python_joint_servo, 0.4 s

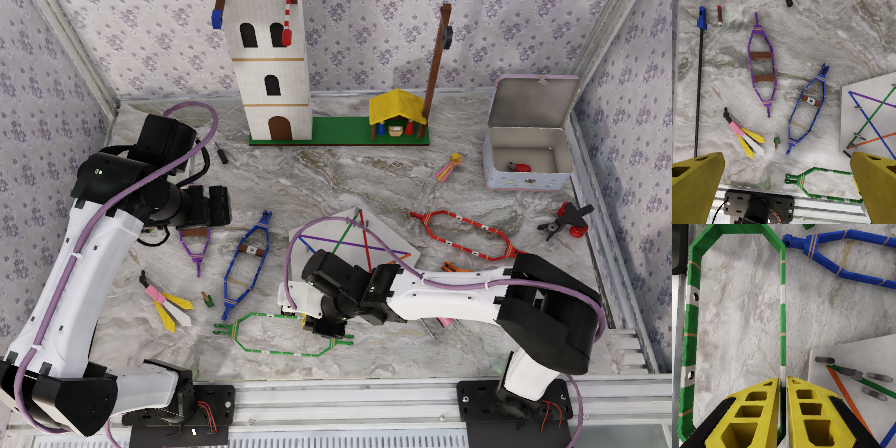R joints 64 96 53 -14 -11 -18, 146 68 56, 7 56 -82, 100 -8 3, 4. L joints -19 75 88 -82 -9 -22, 256 253 260, 37 4 -93, 11 -99 0, 93. Camera -152 2 953, 49 1 -87, -1 -100 -2
right.servo_j([1.118, 1.674, 0.923, -0.236, -0.187, -0.318])
right.gripper.move(0.004)
left.servo_j([-0.327, 1.313, 1.532, -1.438, -0.151, -0.379])
left.gripper.move(0.093)

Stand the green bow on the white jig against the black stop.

right.servo_j([0.958, 1.687, 0.941, -0.012, -0.396, -0.613])
right.gripper.move(0.000)
